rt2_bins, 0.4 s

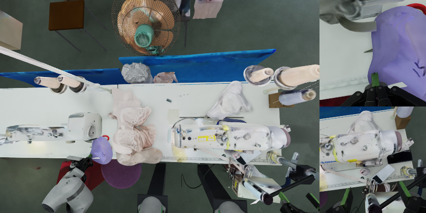R 347 -313 395, 49 0 -87, -1 -100 0, 88. L 327 696 17, 42 0 -91, 0 -100 0, 0. Camera 625 113 912, 6 9 -99, 0 -100 -9

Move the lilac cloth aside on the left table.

0 128 128 128 128 128 128 0 131 128 136 128 128 120 187
